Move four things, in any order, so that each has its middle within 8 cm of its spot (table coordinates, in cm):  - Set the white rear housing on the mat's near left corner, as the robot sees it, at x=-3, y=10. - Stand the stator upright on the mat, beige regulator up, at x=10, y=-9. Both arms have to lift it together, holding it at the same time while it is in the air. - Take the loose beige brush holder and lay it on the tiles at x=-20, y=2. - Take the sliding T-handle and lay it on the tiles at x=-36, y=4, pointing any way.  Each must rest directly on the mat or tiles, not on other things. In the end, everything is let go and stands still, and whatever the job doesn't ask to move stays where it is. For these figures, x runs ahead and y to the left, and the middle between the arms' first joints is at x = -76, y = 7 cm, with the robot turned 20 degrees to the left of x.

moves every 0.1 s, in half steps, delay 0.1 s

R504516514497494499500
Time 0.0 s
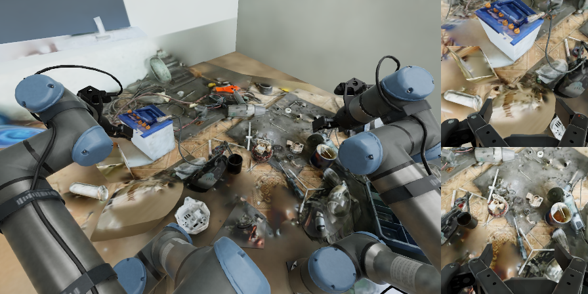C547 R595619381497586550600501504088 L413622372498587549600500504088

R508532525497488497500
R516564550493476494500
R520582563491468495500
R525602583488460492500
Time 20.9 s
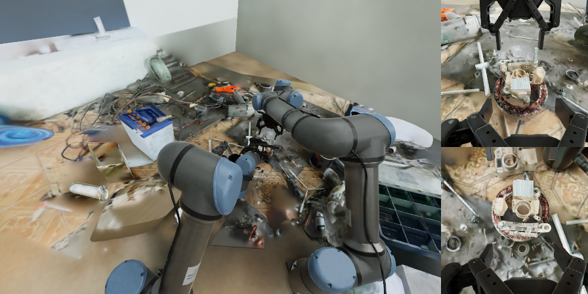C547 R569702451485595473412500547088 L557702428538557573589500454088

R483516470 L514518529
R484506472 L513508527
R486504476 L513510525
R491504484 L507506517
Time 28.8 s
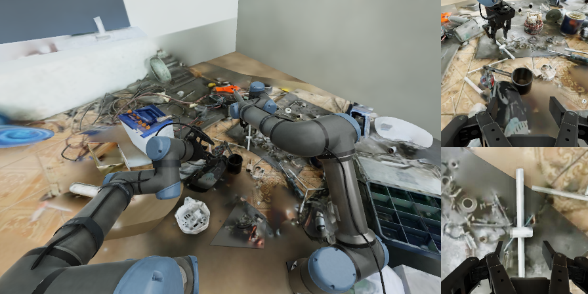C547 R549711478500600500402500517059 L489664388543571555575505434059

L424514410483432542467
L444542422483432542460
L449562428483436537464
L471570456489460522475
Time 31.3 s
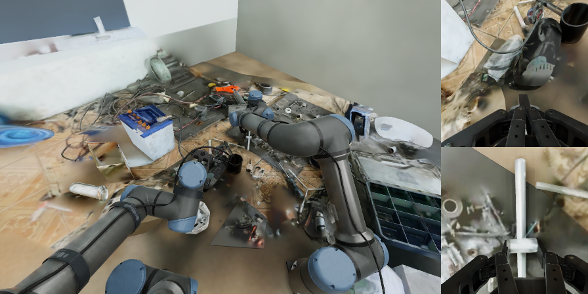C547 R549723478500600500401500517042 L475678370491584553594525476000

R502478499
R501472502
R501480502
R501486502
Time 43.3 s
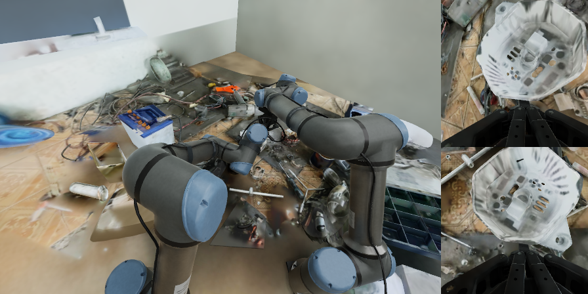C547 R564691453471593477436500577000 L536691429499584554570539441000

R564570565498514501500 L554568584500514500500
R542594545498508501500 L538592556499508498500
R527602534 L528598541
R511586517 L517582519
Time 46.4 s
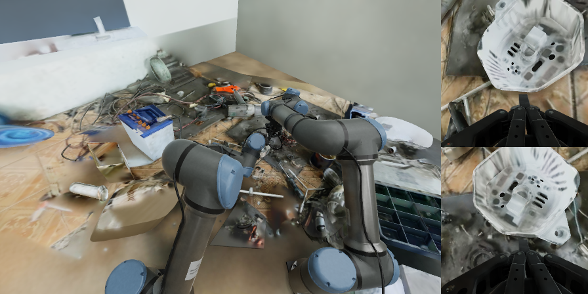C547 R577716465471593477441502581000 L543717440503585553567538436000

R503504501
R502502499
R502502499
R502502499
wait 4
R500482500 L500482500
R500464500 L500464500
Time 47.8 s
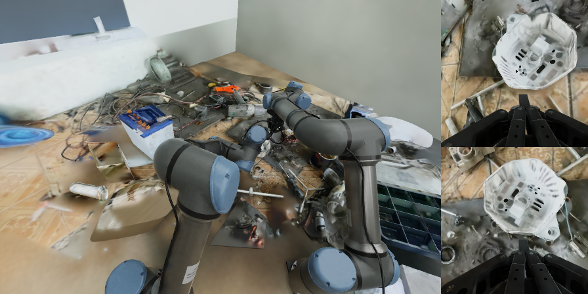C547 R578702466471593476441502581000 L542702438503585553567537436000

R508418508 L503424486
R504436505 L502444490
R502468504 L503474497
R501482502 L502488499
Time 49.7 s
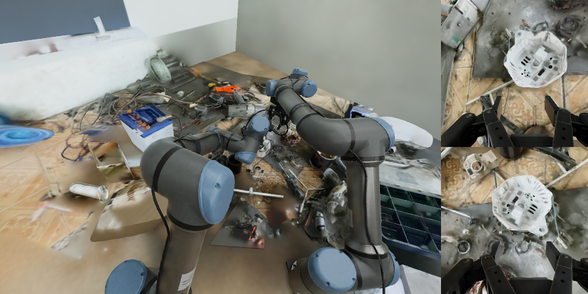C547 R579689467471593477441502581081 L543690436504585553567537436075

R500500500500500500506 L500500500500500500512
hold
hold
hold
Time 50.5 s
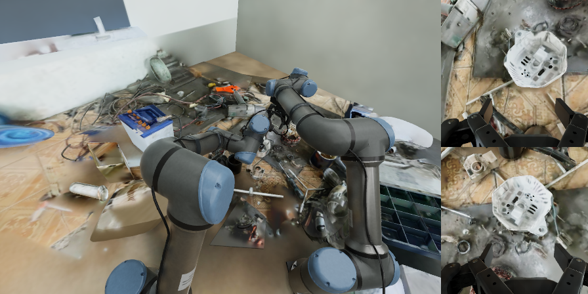C547 R579689467471593477441502581088 L543690436504585553567537436088

hold
hold
hold
hold
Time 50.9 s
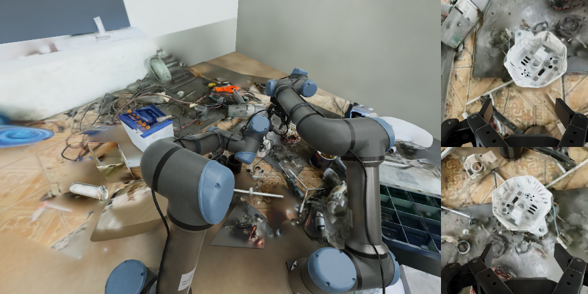C547 R579689467471593477441502581088 L543690436504585553567537436088

hold
hold
hold
hold
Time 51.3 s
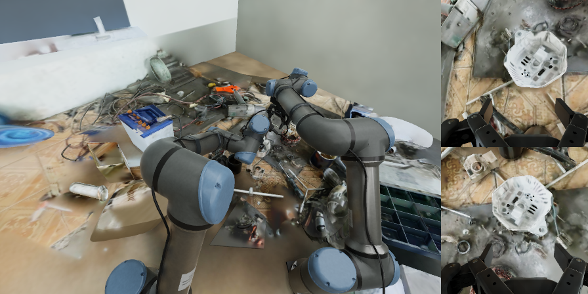C547 R579689467471593477441502581088 L543690436504585553567537436088

done
